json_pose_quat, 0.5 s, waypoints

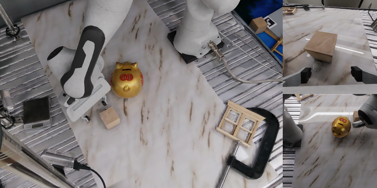R 515 107 41, -17 52 -84, 95 32 0, 78. Camera 576 518 985, -24 -37 -90, -87 48 4
{"arm": {"position": [0.515, 0.107, 0.041], "rotation": [0.231, -0.558, -0.779, -0.167], "gripper": 0.078}}

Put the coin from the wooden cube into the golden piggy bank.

{"arm": {"position": [0.524, 0.114, 0.034], "rotation": [0.235, -0.552, -0.778, -0.187]}}
